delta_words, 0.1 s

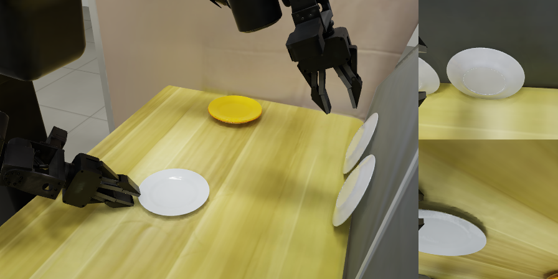R -155 501 572, 78 57 26, 54 -82 18, 18. L 229 314 604, 40 91 -14, -85 42 32, 39. Camera 524, 0 55 84, 100 0 0

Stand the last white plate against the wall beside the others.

R right 1 tipaway 0 close 1 L right 0 open 1
